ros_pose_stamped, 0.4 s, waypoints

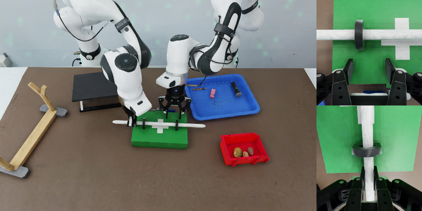R 550 -116 72, -1 0 -100, 100 -10 0, 15. L 512 56 65, 40 -3 -92, -6 -100 1, 55. Camera 1034 -25 847, -60 1 -80, 1 100 1
right_pose: {position: {x: 0.5497, y: -0.1159, z: 0.0724}, orientation: {x: -0.740, y: -0.672, z: 0.003, w: 0.000}}
right_gripper: {position: 0.0148}
left_pose: {position: {x: 0.5123, y: 0.0559, z: 0.0648}, orientation: {x: 0.978, y: -0.030, z: 0.205, w: 0.011}}
left_gripper: {position: 0.0550}

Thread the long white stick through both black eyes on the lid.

right_pose: {position: {x: 0.5493, y: -0.1103, z: 0.0715}, orientation: {x: -0.741, y: -0.672, z: 0.004, w: 0.003}}
right_gripper: {position: 0.0000}
left_pose: {position: {x: 0.5135, y: 0.0576, z: 0.0348}, orientation: {x: 0.981, y: -0.031, z: 0.192, w: 0.004}}
left_gripper: {position: 0.0548}
